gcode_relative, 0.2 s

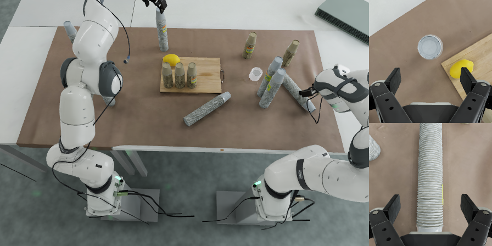R 438 -578 94, 44 26 -86, 51 -86 0, 83. L 743 175 303, 22 -10 -97, -52 -86 -3, 83. Camera -272 -6 1130, 44 2 -90, 3 -100 -1

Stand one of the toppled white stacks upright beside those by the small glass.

T1 G91 G1 X0.0 Y0.0 Z0.0 A0.0 B0.0 C0.0 S83.3
T2 G91 G1 X3.0 Y1.9 Z0.1 A-0.1 B-0.1 C0.9 S83.3
